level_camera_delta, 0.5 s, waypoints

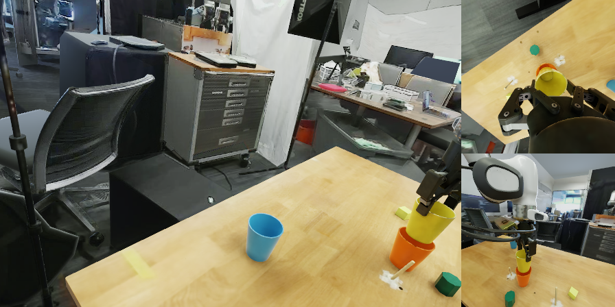R 508 297 487, 1 100 0, -96 1 -29, 77. Camera 460, 8 44 90, 98 -18 0

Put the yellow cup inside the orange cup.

R497552503500500501461
